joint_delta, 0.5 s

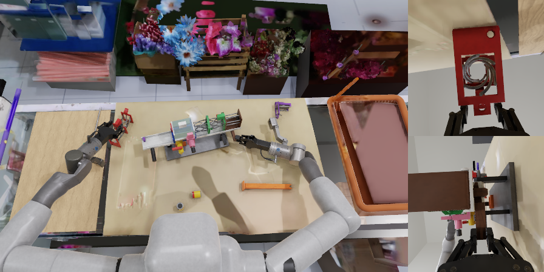R joints 58 59 -88 -66 128 50 53, 488 -189 67, 32 95 -1, 1 -2 -100, 15. L joints -104 80 120 -101 91 -14 0, 556 322 96, 80 -31 -51, 37 93 1, 42. Camera 41 -40 1125, 40 -1 -92, -3 -100 -1

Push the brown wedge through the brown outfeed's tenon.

R505489501515500506499485 L500500500500500500500501
